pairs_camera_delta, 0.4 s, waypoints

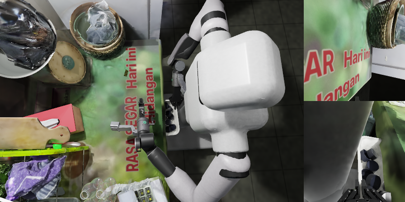R 147 43 1101, -1 95 30, -98 6 -21, 3. L -56 -5 959, -8 -71 70, -7 -69 -72, 0. Camera 1041, 0 -21 -98

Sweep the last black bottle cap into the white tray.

R: position x=+0 y=+0 z=+0 rotation rx=-0.1 ry=+0.0 rz=+0.1 grip=-3 | L: position x=-66 y=-6 z=-42 rotation rx=+0.0 ry=-1.4 rz=-1.2
